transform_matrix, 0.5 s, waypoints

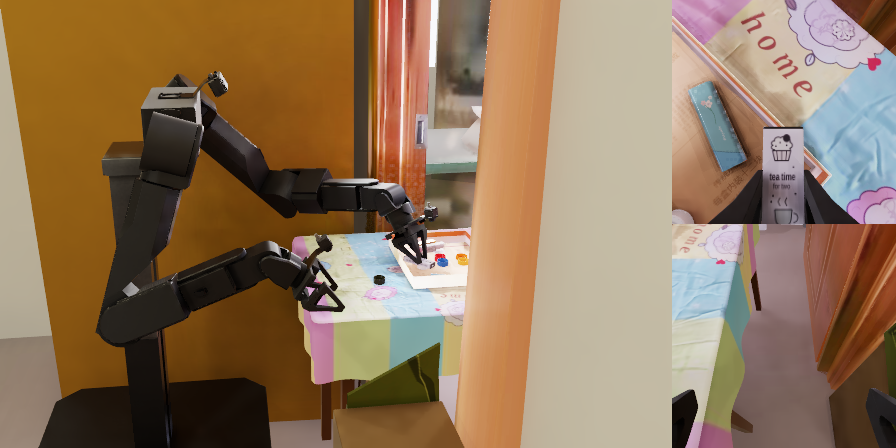R 332 -265 102, 83 1 -56, 1 -100 0, 99. L 578 -14 73, 40 -40 -83, -71 -71 0, 23. Camera 150 -1693 791, 12 93 -34, 99 -13 0
right matrix: 0.561 0.013 0.828 0.332 0.008 -1.000 0.011 -0.265 0.828 0.001 -0.561 0.102; gripper: 0.099
left matrix: 0.586 -0.706 0.398 0.578 -0.581 -0.709 -0.400 -0.014 0.565 0.003 -0.825 0.073; gripper: 0.023

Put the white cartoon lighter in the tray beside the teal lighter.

right matrix: 0.560 0.014 0.828 0.332 0.008 -1.000 0.011 -0.265 0.828 0.001 -0.560 0.101
left matrix: 0.734 -0.449 0.510 0.650 -0.368 -0.894 -0.256 0.026 0.570 0.000 -0.821 0.073; gripper: 0.013
